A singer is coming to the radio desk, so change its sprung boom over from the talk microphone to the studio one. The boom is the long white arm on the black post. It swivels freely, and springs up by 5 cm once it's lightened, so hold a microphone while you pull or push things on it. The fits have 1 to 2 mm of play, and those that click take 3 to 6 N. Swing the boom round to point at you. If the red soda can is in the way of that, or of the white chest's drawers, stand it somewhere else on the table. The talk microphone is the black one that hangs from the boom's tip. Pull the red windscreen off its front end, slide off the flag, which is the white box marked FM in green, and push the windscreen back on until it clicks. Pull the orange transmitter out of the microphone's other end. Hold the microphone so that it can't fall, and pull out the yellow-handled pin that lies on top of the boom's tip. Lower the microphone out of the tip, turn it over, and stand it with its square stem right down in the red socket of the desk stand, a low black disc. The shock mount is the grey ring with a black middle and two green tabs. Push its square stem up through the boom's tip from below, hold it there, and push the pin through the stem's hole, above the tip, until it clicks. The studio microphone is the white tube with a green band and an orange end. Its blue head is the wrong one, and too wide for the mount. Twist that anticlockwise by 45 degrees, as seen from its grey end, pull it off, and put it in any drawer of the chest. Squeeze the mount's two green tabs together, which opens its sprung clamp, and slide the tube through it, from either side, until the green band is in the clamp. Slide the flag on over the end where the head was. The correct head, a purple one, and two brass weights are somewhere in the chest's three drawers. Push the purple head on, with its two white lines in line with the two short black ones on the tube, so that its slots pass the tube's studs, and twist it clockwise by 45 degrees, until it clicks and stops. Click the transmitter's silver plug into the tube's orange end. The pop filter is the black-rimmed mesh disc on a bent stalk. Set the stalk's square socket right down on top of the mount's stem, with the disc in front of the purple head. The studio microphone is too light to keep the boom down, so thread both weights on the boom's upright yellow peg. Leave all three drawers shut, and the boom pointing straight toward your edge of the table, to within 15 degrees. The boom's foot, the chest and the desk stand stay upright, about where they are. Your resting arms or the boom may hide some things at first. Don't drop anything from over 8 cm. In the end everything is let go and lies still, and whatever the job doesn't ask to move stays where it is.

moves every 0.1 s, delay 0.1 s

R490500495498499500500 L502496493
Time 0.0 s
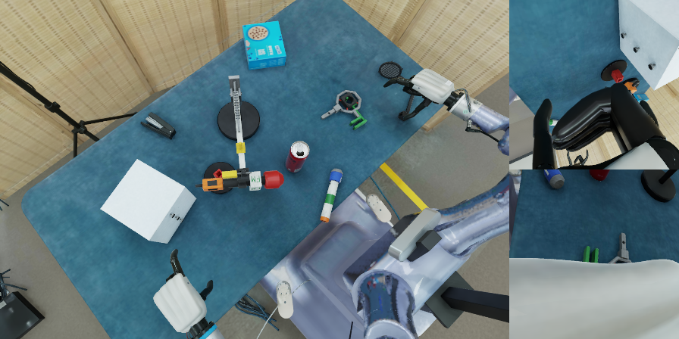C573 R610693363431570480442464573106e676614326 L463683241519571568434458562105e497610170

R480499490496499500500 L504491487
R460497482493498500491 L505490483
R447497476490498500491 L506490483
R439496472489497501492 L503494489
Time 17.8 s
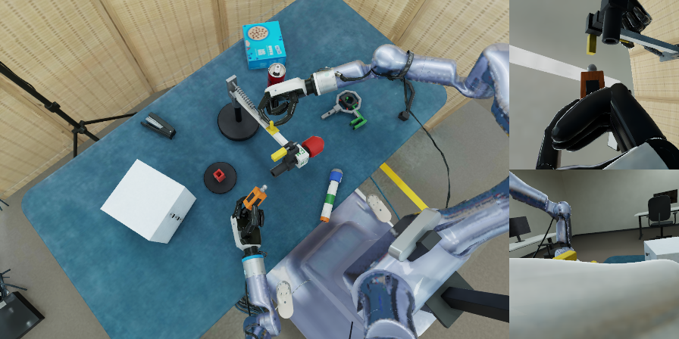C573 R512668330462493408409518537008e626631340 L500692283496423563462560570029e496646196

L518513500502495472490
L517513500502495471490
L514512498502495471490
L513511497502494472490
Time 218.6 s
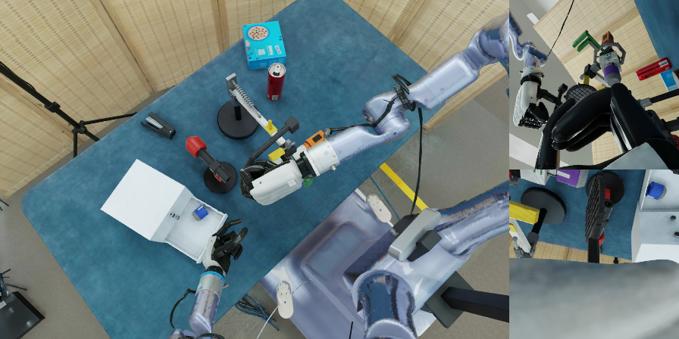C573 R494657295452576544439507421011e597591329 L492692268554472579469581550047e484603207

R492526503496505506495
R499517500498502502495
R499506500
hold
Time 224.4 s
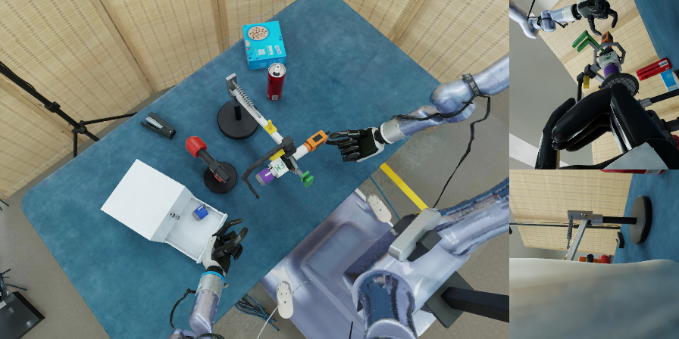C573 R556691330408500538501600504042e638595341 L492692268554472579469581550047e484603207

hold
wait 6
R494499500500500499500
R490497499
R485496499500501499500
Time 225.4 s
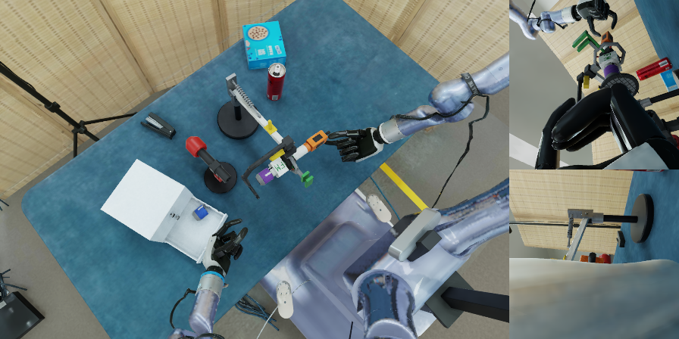C573 R554690329407500537501600504042e635594341 L492692268554472579469581550047e484603207

R483497499
R486498499
R491500500
R496501501500500499460
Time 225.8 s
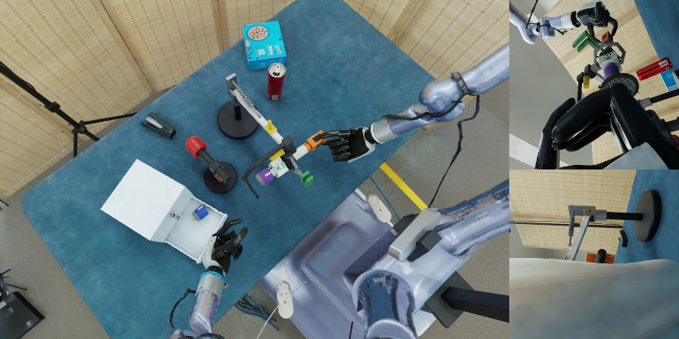C573 R548688329408500538502600504042e629592340 L492692268554472579469581550047e484603207

R499501500500500499460
R500501500500500499478
R501501501500500500477
R501501501500500500477
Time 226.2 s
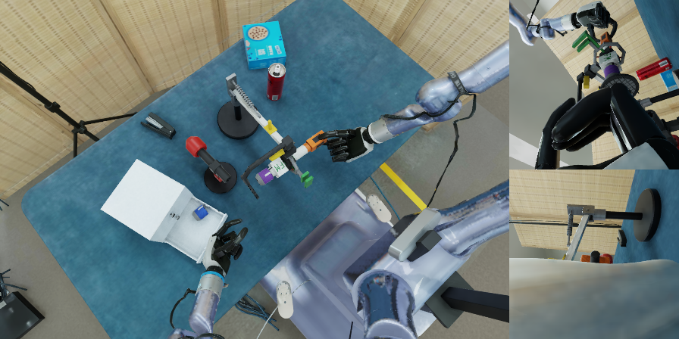C573 R548688329408501538503600504030e628591340 L492692268554472579469581550047e484603207

hold
R500507501502500501490
R499512502504500503490
R500518502506501504490
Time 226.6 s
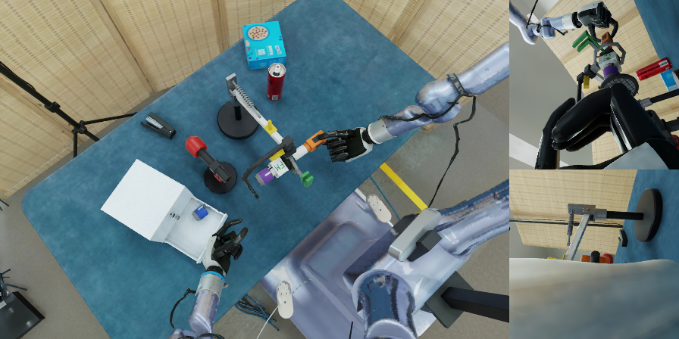C573 R547690329407498537500600507030e630597341 L492692268554472579469581550047e484603207

R501520503506501504490
R500520503506501504490
R499520504507501505490
R499518503506500504490
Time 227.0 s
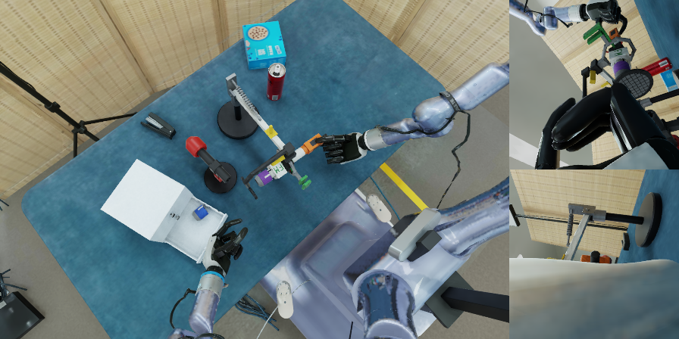C573 R547698330408488537493598516030e636613343 L492692268554472579469581550047e484603207

R500516503505500503490
R500509502503501502490
R501504501
hold
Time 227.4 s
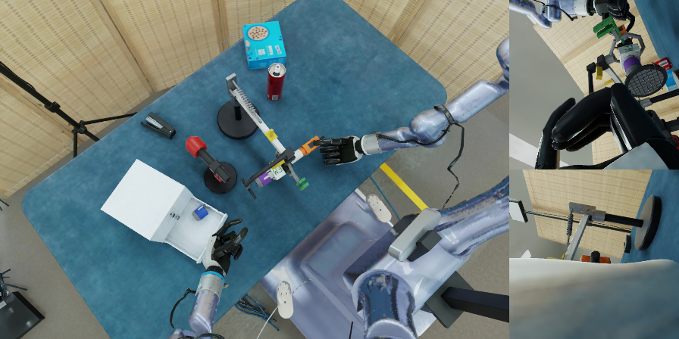C573 R546702331408483537490597521030e638622342 L492692268554472579469581550047e484603207

hold
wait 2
L499503498495497499500
L497506496491494498500
L495510492482490497493
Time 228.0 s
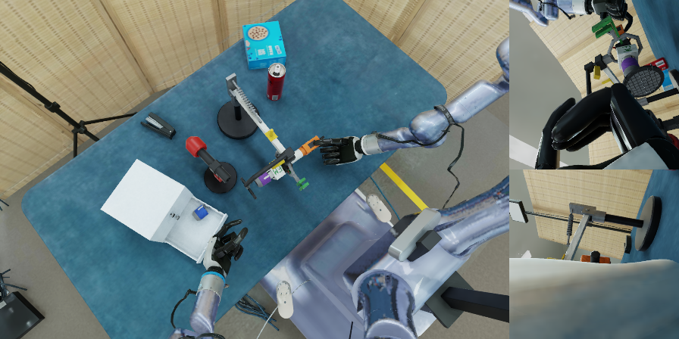C573 R546702331409483537491597521030e639622342 L492693267550476583468584543047e485599209

L494514490475486497493
L493516490473485499492
L492518489473484500494
L490520489473484503492
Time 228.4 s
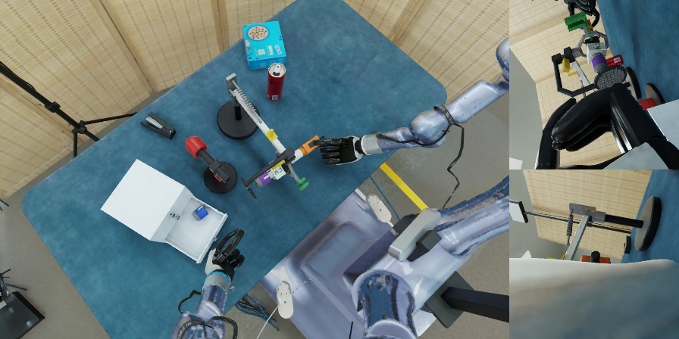C573 R546702331409483537491597521030e639622342 L489700263528509595467594501041e489588219

L490522489474484505494
L488527491477481507495
L486530493479481510500
L484532495483479512500
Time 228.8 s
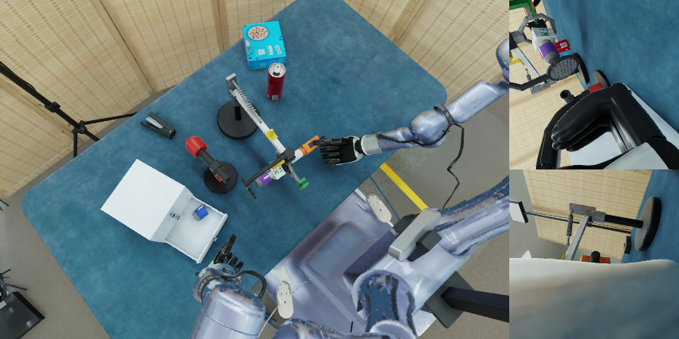C573 R546702331409483537491597521030e639622342 L482711259496542590467585459031e494586233

L492520499491491509500
L491522499492491510500
L485522499493485510500
L492520501495489507500
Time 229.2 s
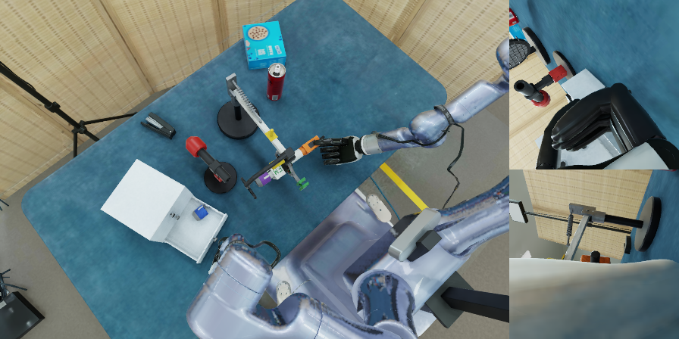C573 R546702331409483537491597521030e639622342 L478720259472551581465573442031e496594242

L493510500498494504500
L499503500
hold
hold
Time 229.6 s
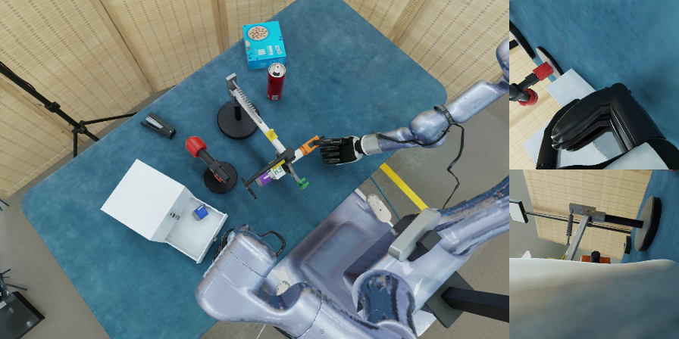C573 R546702331409483537491597521030e639622342 L476723259466551579466571439031e497599246

hold
L495500502
L490500506
L484500509
L481500510500498501500
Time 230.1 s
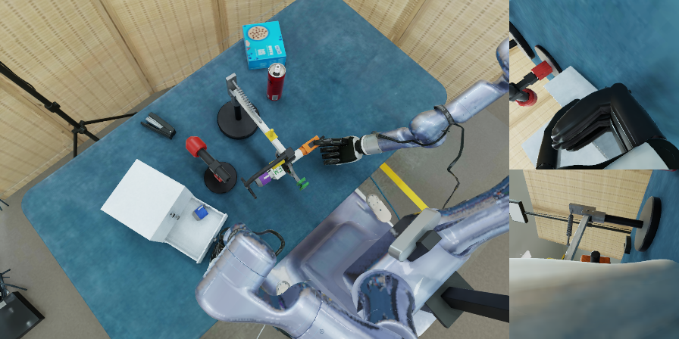C573 R546702331409483537491597521030e639622342 L473723261467552579465571439031e496599245

L475500514
L470500517
L466499518501497500500
L464499519501497500500
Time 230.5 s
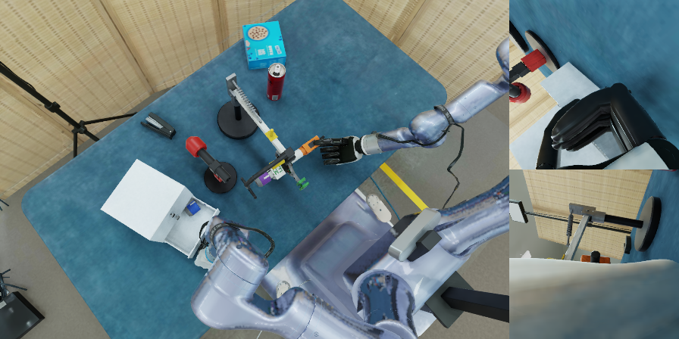C573 R546702331409483537491597521030e639622342 L462723267468553579464570438031e494603242

L464499519501497501500
L465500519
L472500514
L479500510
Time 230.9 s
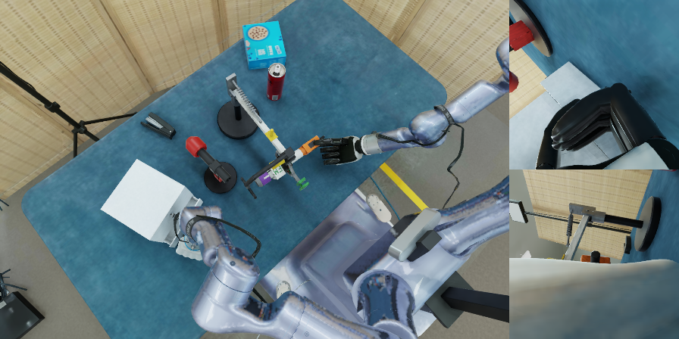C573 R546702331409483537491597521030e639622342 L448722274466552578465570438031e492610240

L487500506
L492500503
L497500501
hold
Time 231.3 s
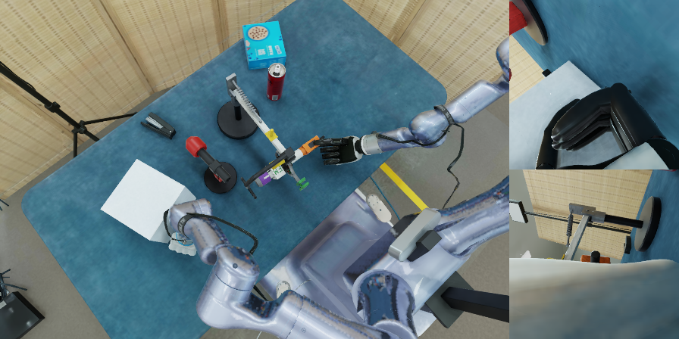C573 R546702331409483537491597521030e639622342 L445722276466552578465570438031e492614240

hold
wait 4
L503500498
L508500495
L515496492503501498500
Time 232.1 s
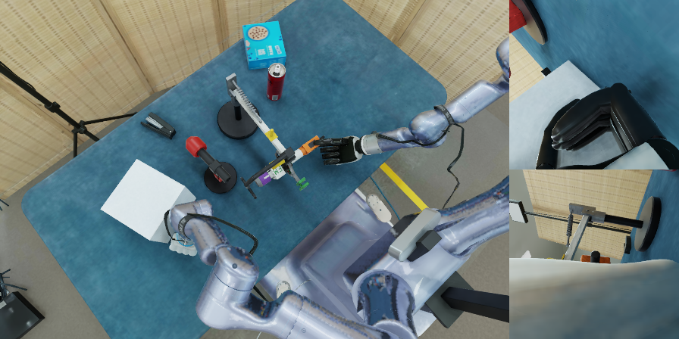C573 R546702331409483537491597521030e639622342 L446723275464552578466570438031e491612238

L520491491506502496500
L514482492513501492500
L509476494520501488500
L500474497523499488500
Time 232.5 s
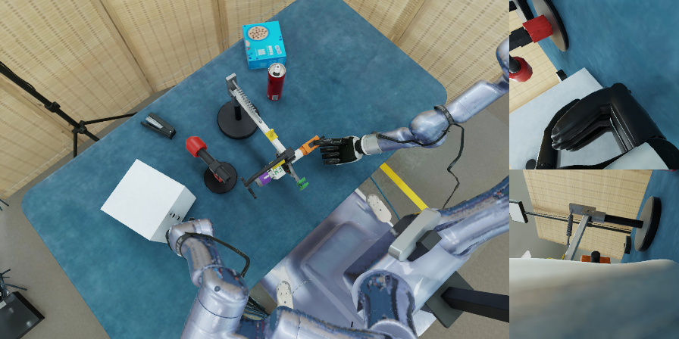C573 R546702331409483537491597521030e639622342 L453716272473540587473584453031e487605227

L497476499524497487500
L496483502518497490500
L494490499512496493500
L499495502506499496500
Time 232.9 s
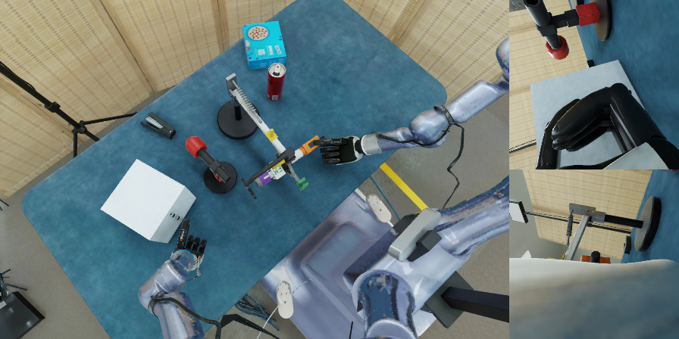C573 R546702331409483537491597521030e639622342 L451709273476520595485596476031e484607208

hold
L502500502
L502500501
L502500501
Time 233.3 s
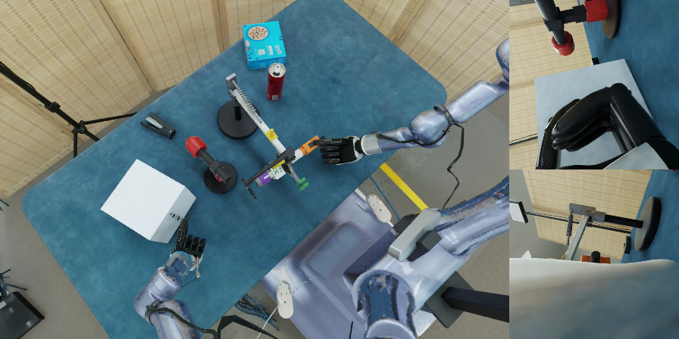C573 R546702331409483537491597521030e639622342 L451709272475519595487597477031e484610206

L502500501
L502500501
L502500501
L502500501
L502500501
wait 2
L494500505
L486500509
L483499510
L486500508
L493500505500500500472
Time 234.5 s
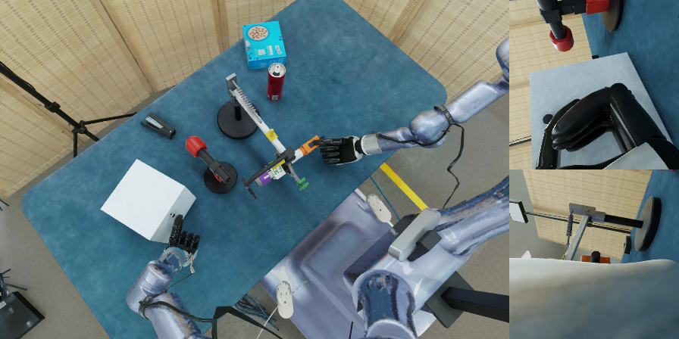C573 R546702331409483537491597521030e639622342 L446709275475519595487597477031e484613209

L498499502500500500472
L501500498499500500494
L500500498499500500494
L499500498500500500494
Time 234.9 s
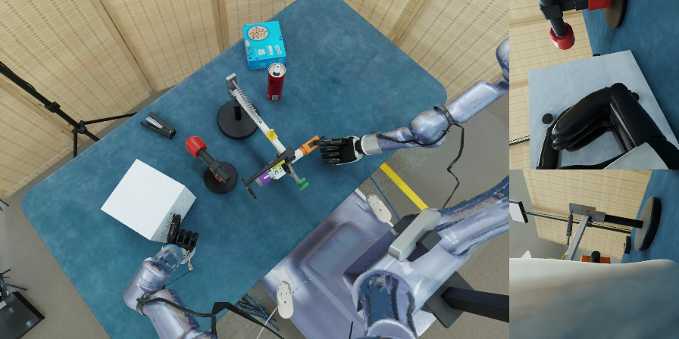C573 R546702331409483537491597521030e639622342 L446709276475519595488597478012e484613210

L499500498
hold
hold
hold
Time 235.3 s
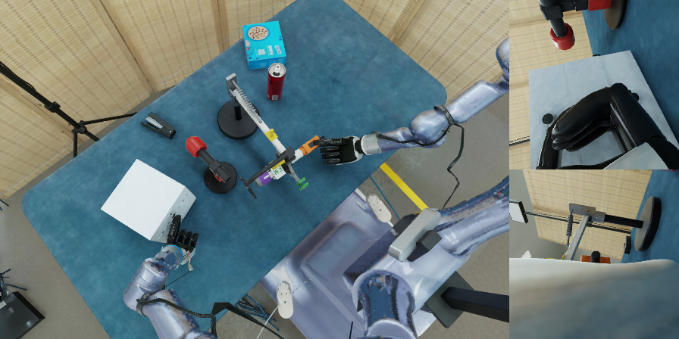C573 R546702331409483537491597521030e639622342 L446709276475519595488597478012e484613209

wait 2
L503500497
L506500495
L515500490
L523500485
L528500483
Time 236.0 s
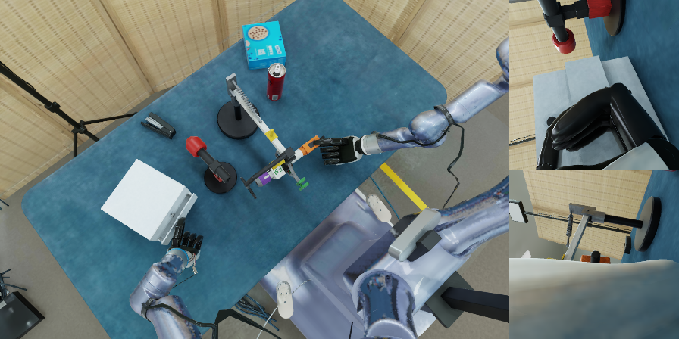C573 R546702331409483537491597521030e639622342 L452709273475518595488597478012e484609205

L530500482
L530500481
L530500481
L527500484
